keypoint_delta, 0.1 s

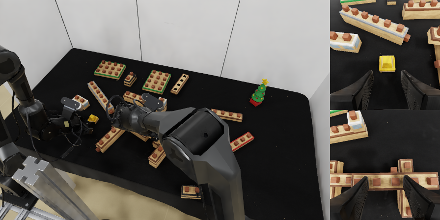R -39 639 439, 29 86 41, 82 0 -57, 59. L -304 704 516, 29 72 64, 91 1 -42, 48. Camera 736, 0 77 63, 100 0 0

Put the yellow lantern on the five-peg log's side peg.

R500500500496500502503500496 L506506510496496506504497501
